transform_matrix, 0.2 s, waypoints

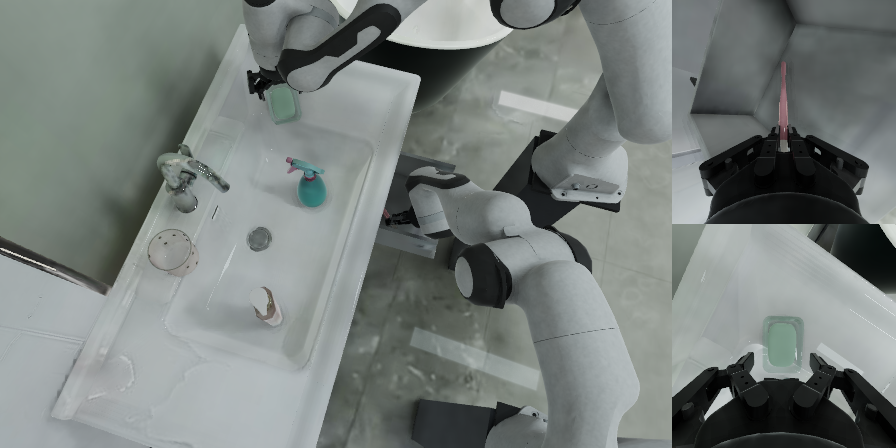R 706 -307 49, 4 -8 -100, -86 -50 1, 85. L 351 -202 -319, 59 2 -81, -71 -47 -53, 11. Camera 380 313 963, 10 -33 -94, -96 -28 0
right matrix: 0.501 -0.865 0.041 0.706 -0.861 -0.502 -0.082 -0.307 0.091 0.006 -0.996 0.049; gripper: 0.085
left matrix: 0.390 -0.706 0.590 0.351 -0.884 -0.468 0.025 -0.202 0.259 -0.531 -0.807 -0.319; gripper: 0.011

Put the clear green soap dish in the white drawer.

right matrix: 0.501 -0.864 0.042 0.706 -0.860 -0.503 -0.082 -0.307 0.092 0.005 -0.996 0.048
left matrix: 0.393 -0.706 0.589 0.353 -0.882 -0.471 0.023 -0.204 0.262 -0.528 -0.808 -0.325; gripper: 0.000
